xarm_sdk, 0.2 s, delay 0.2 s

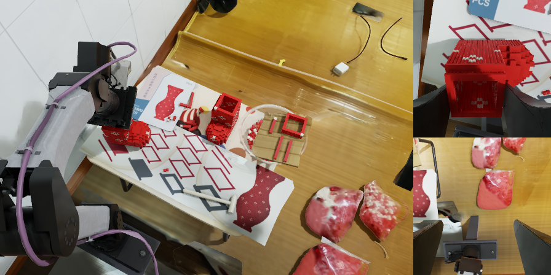R 277 -279 312, 50 -2 -86, -3 -100 0, 87. L 236 344 97, 37 14 -92, 30 -95 -3, 55. Camera -20 -21 800, 41 18 -89, 44 -90 1
right.set_servo_cartesian([276.6, -279.2, 312.0, 179.7, -30.3, -1.4])
right.set_gripper_position(850)
left.set_servo_cartesian([236.4, 344.1, 97.5, -178.2, -23.2, 16.7])
left.set_gripper_position(539)

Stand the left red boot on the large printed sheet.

right.set_servo_cartesian([276.6, -279.2, 312.2, 179.8, -30.4, -1.5])
left.set_servo_cartesian([227.9, 339.5, 77.6, -180.0, -20.0, 17.4])
left.set_gripper_position(411)
